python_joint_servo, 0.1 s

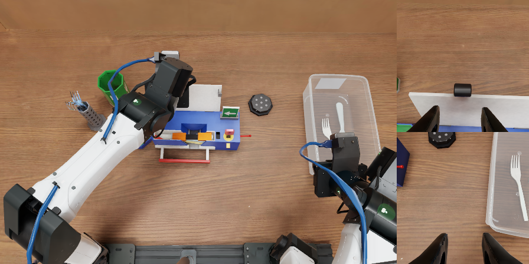R joints -34 51 56 -66 -22 -34, 209 -318 213, 57 5 -82, 9 -100 0, 29. L joints -34 99 87 -36 -22 -24, 426 42 218, 71 -3 -70, -3 -100 1, 35. Camera 53 -32 861, 35 1 -94, -1 -100 -1
right.servo_j([-0.594, 0.890, 0.979, -1.158, -0.378, -0.590])
right.gripper.move(0.029)
left.servo_j([-0.587, 1.723, 1.512, -0.622, -0.391, -0.419])
left.gripper.move(0.035)

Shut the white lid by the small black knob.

right.gripper.move(0.030)
left.servo_j([-0.564, 1.766, 1.508, -0.571, -0.370, -0.392])
